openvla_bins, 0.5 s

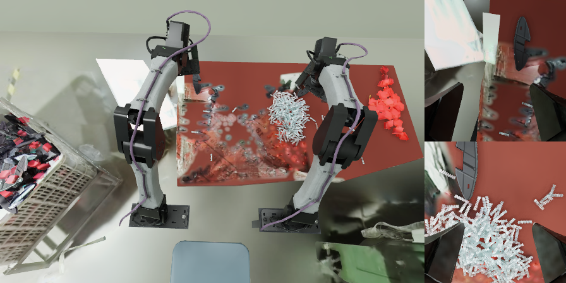R 398 -192 879, 44 -1 90, 71 61 -34, 87. L -121 -267 850, -10 -31 95, 99 -13 7, 87. Camera 854, -1 -37 -93

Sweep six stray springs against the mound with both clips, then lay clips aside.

128 111 152 146 141 141 255 149 130 164 132 126 122 255
